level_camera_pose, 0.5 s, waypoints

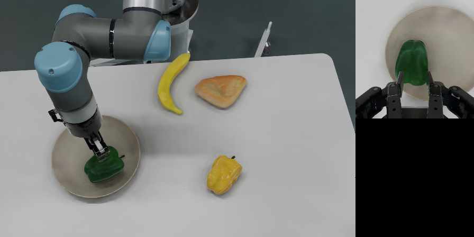R -173 863 363, 8 99 -11, -56 14 82, 39. Camera 970, 1 89 46, 100 -1 0
R457716341508599489444514582039

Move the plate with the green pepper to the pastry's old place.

R453711346518595474447532578035
